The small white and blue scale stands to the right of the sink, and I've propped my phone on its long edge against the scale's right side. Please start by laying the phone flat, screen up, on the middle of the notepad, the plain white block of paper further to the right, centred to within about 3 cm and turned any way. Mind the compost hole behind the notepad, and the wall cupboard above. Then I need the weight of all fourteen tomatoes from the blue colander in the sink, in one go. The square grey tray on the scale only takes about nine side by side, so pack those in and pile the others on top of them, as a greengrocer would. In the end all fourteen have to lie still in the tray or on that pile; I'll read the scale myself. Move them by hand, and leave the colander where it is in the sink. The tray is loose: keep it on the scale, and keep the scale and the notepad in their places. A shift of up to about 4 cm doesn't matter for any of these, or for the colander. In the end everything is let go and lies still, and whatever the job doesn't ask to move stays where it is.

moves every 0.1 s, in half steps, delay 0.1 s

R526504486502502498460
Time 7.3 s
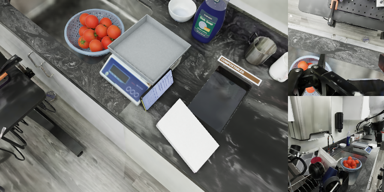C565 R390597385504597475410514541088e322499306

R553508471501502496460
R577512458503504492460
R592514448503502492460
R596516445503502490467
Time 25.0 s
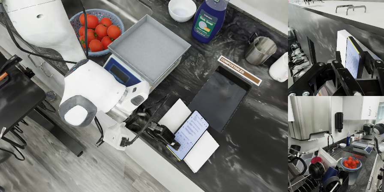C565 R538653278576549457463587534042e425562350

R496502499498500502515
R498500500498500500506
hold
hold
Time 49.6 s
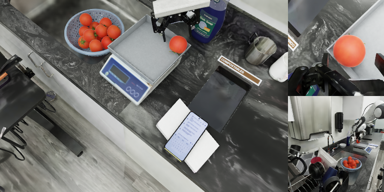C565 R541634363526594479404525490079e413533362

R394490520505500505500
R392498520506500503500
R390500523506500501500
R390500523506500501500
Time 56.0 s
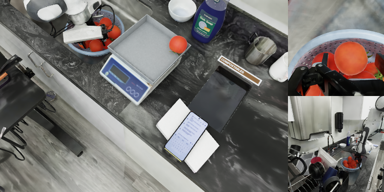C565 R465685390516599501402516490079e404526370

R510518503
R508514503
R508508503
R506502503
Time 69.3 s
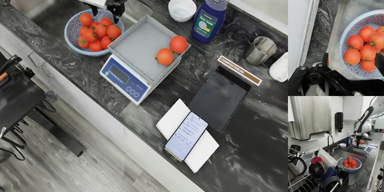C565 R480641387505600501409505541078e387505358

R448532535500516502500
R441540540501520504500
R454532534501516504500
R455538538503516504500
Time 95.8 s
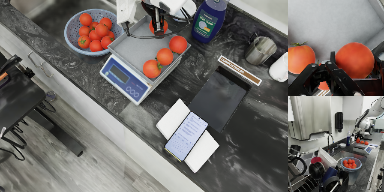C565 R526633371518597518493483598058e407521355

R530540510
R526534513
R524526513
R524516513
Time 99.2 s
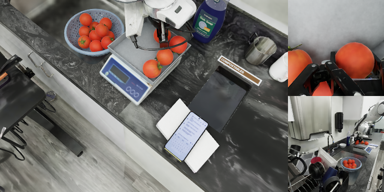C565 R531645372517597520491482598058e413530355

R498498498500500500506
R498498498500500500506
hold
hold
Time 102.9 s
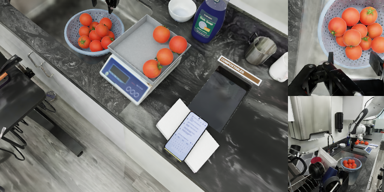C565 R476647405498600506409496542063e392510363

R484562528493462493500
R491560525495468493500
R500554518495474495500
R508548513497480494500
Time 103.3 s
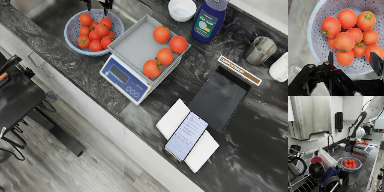C565 R469655409497600502404497526063e393513367

R513542510497484494500
R516538512499486494500
R516534512499486494500
R516532514499488494500
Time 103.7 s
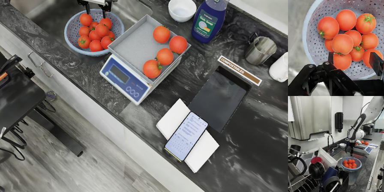C565 R468660410497600501402497521063e394515368

R518532514499488492500
R518532512499488492500
R518528512499490494500
R519522510499490494500
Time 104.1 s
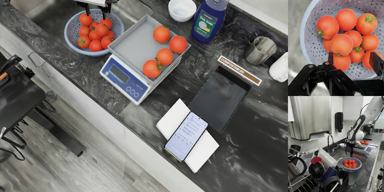C565 R467662410497600501402497519063e395516369

R521518509499492494500
R523514509499492494500
R523514509499492494500
R523514509499492494500
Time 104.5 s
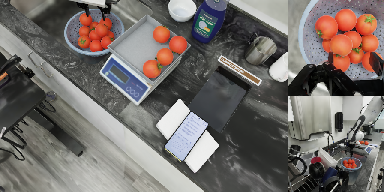C565 R467663410497600501402497518063e395516369

R521512509499494494500
R517510508
R511506507
R506502503
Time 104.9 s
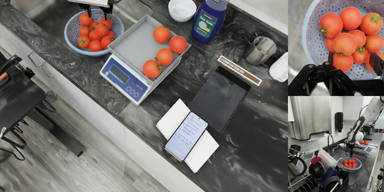C565 R469665412500600500401500515063e396518370

hold
R502498498
R499496496
R497498496
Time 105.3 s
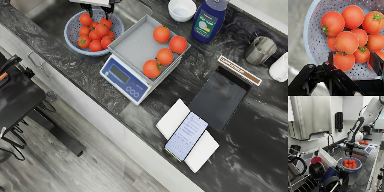C565 R470665412500600500401500515063e397519371

R497498496
R496498499
R496498499
R496498499
R496498499
R496498499
R496498497
R496498497
R496498497
R496498499
R496498499
R498498498
R498496498
R498496500
R498496500
R498526500500500502516
R498556500500500502516
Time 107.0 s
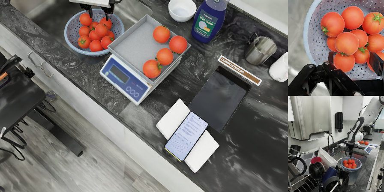C565 R469665412500600500401500515065e397519371

R498572500500500502513
R503588504
R507592507
R512586513
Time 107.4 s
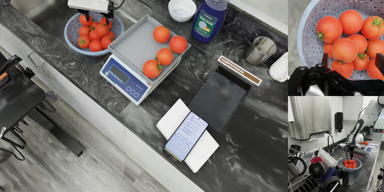C565 R467672410499600499401499515080e399522372

R518574518
R521556519
R521548519
R520542517
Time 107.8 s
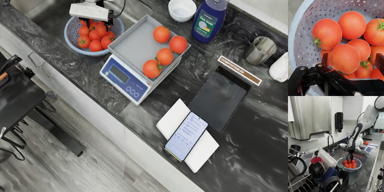C565 R467680409499600498401499514080e402527375

R518540518
R518542516
R516542516
R516542516506502499500
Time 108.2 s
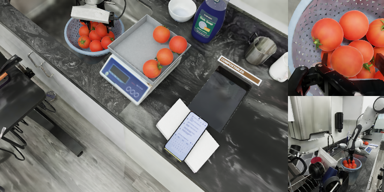C565 R467683410499600498401500514080e403529376

R516540516506502499500
R516534516506502499500
R516528516506502499500
R516522516506502499500
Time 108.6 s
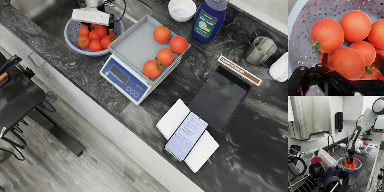C565 R467686410500600498401500514080e404531376

R516520516506502499500
R516520516
R516520514
R514520512
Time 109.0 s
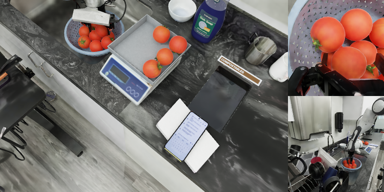C565 R468687410500600499401500514080e405532376

R509516507
R505510505
R501502504
R499496504
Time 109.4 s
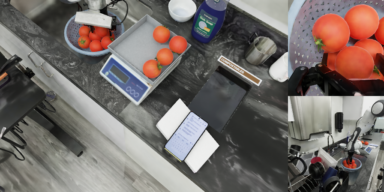C565 R469689411500600500401500515080e406535376

R498494502
R498494498
R497496496
R496496497
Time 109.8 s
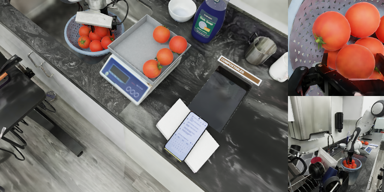C565 R470689412500600501401500515080e406535376

R496496497
R496496497
R496496497
R496496497
R496496497
R496496497
R496496497
R496496497
R497496496
R498496498
R498496498
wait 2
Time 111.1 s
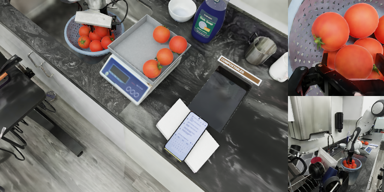C565 R469689412500600501401500515080e406535376

hold
hold
hold
R502500500500500500460
R502500500500500500460
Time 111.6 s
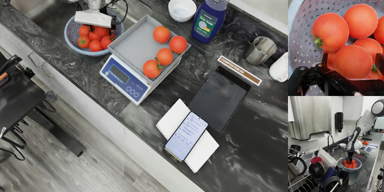C565 R469689412500600500401500515078e406534376

R502500502500500500460
R500500502500500500460
R500502502500500500460
R500502502500500500460
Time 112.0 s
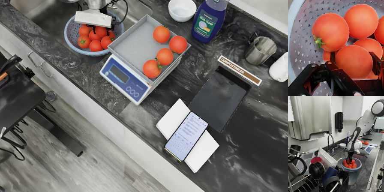C565 R469689411500600500401500515058e406534376

R500502502500500500460
R500502502500500500460
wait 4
R500466500
R502432500
R509396491
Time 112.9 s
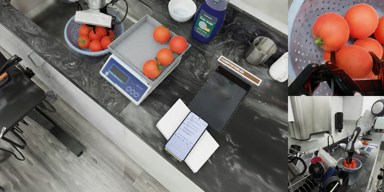C565 R469688412500600500401500515057e406534376

R513368478498498500490
R527354456498496500490
R536350437498492498490
R544354424498488498490
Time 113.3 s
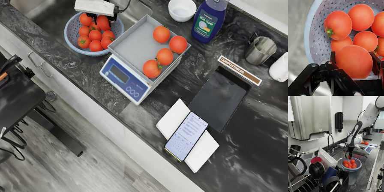C565 R474672411501600501401501515057e401524372

R548358417497488496490
R553366412496486497490
R557372410496486497490
R564386405496486497490
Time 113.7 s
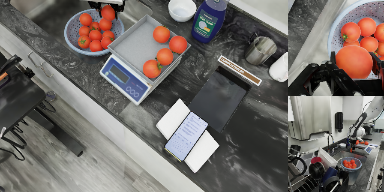C565 R482652401503600501401503510057e396514364

R576396401496486497490
R580420405496486497490
R579442413496488497490
R578458419496488497490
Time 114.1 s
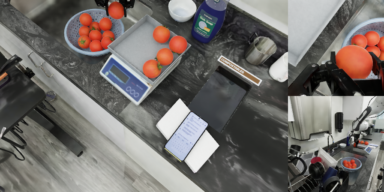C565 R490638390504600500400504505057e393509357

R559476444496490499490
R561486444496490499490
R569494439496490497490
R579500429496490497490
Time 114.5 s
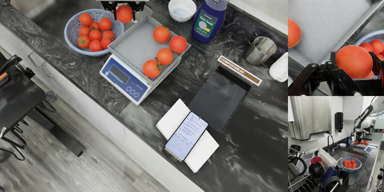C565 R499632379506600501400506501057e395509353

R569504441496492499490
R573508438496494499490
R578508435496492499490
R586508430496492499490
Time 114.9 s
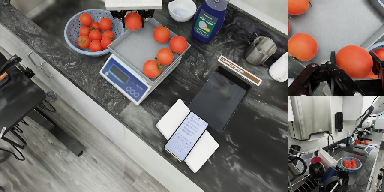C565 R506631371507600500400507498057e398511351

R573508442496494499490
R568524449498494498490
R559536458498494498490
R554544463
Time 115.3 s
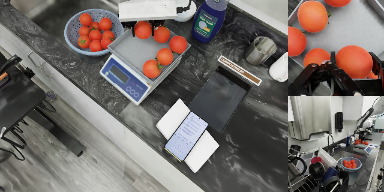C565 R513632363508600499400508496057e402514349

R545536474
R538536483
R533534490
R529534494
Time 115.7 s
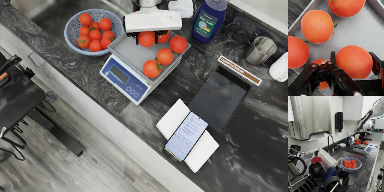C565 R517637360507600498400507494057e406518349

R528532494
R528526494
R528524496
R528522496
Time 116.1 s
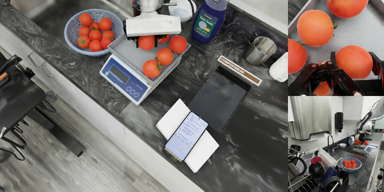C565 R517641359506600498400506494057e408520349

R528524496
R528526496
R526520497
R526516497
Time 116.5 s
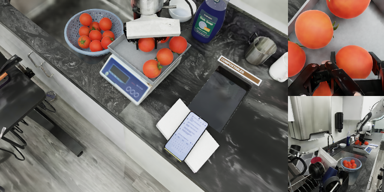C565 R517643359506600497400506494057e408521350

R526510497
R526508497
R526506499
R526506497
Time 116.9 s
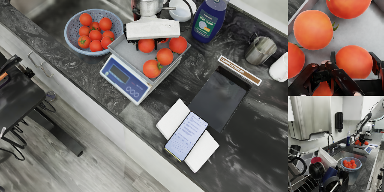C565 R517644359507600497400507494057e409522350

R524508497
R516508498
R510506499
R504504501
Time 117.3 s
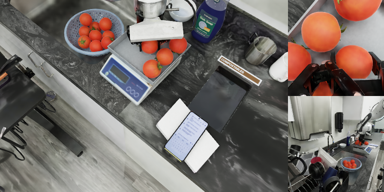C565 R520644359508600498401508493057e410523349

R500504502
R498504502
R498504502
hold
R498502502500500500521
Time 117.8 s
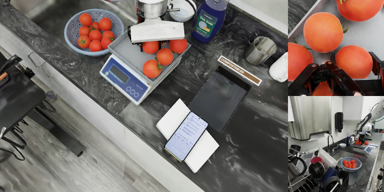C565 R520645359509600499401508493057e410523349

R498502502500500500521
R498502502500500500521
R498500500500500500514
R498496498
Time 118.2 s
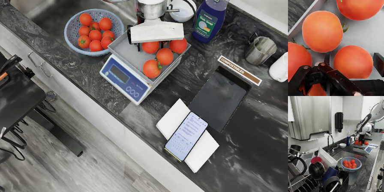C565 R520646359508600499401508493076e411524349

R500492498
R500492498
R497492496
R496494497
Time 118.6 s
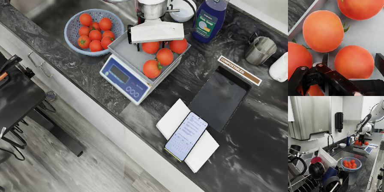C565 R521646359509600499401509493078e411524349

R496494497
R496494497
R496494497
R492462499
R488428502
R467424523498496502500
R443432542496490503500
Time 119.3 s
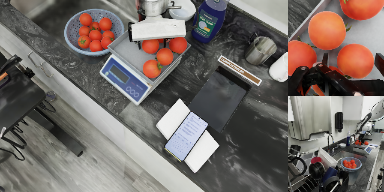C565 R522641359510600499401510493078e409522349

R428454550495488505500
R413478556493486505500
R406492555490486503500
R404500555490486501500
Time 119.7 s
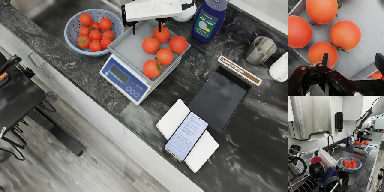C565 R515633368509600500401509488078e404516350

R428500534492490499500
R430502535492492499500
R430502537492492497500
R424504548492490497500
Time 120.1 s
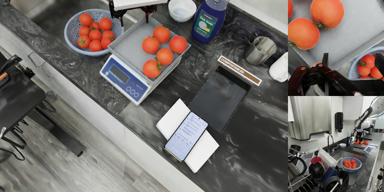C565 R506634375508600499402507481078e399512353

R417510559492490497500
R414514564492488497500
R413516562492488497500
R436510539494492497500
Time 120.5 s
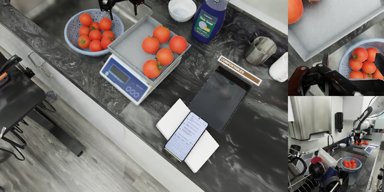C565 R497635384508600497403507475078e395509355

R438512536493492495500
R438516538493490495500
R430522548493488495500
R442516538494492497500
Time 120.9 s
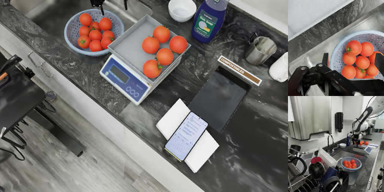C565 R488638392508600496405506469078e392508358

R441520540493492495500
R441522542493490495500
R432528549493488495500
R446520537496492497500
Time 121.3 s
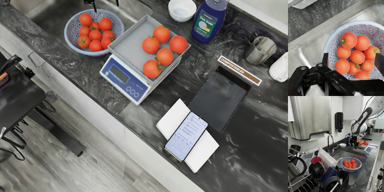C565 R479642400509599494408506462078e389507361

R445524540496490497500
R445526542495490495500
R438534549493488495500
R429540558493488495500
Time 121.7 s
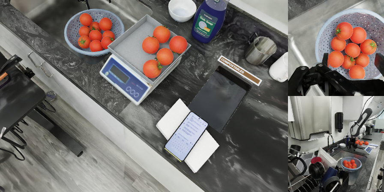C565 R473645406509599493410505457078e388507363

R427544562493486495500
R431548561495486495500
R453540542496492497500
R455542540496492497500
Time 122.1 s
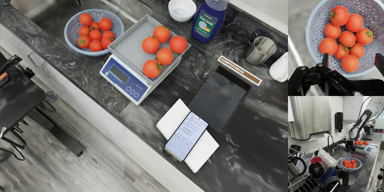C565 R461650417510599491414505450078e385508368

R455542542496490497500
R452544549495490495500
R455540544497492494500
R465542537497494496500
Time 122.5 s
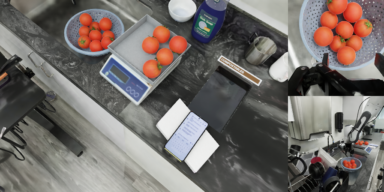C565 R454654423511599490416504445078e385510372

R475544525497494496500
R482544518497496496500
R488542516
R490538517499498496500
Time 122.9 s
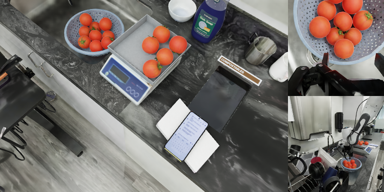C565 R450659426511599490418503443078e385511375

R492532517
R494530517499498494500
R496528519
R496528519497498494500
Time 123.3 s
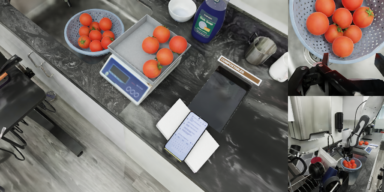C565 R448662428511599490419503442078e385513377

R498526516
R502522512
R505518509
R507514507
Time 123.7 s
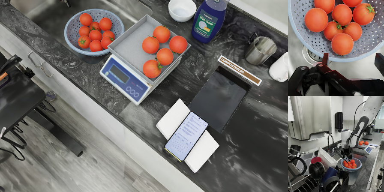C565 R446664429511599489419503441078e385514378

R509512507
R509512507
R507512507
R505512505
